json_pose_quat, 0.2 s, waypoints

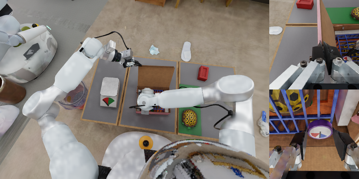R 455 45 320, 50 3 -86, -5 100 0, 39. L 548 95 514, 12 -82 -56, -99 -8 -10, 4. Camera 129 67 1183, 36 6 -93, 14 -99 -1
{"right": {"position": [0.455, 0.045, 0.320], "rotation": [0.261, -0.023, 0.965, 0.008], "gripper": 0.039}, "left": {"position": [0.548, 0.095, 0.514], "rotation": [0.282, 0.633, -0.617, 0.374], "gripper": 0.004}}

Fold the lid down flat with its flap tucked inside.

{"right": {"position": [0.454, 0.044, 0.318], "rotation": [0.259, -0.023, 0.966, 0.007], "gripper": 0.035}, "left": {"gripper": 0.000}}
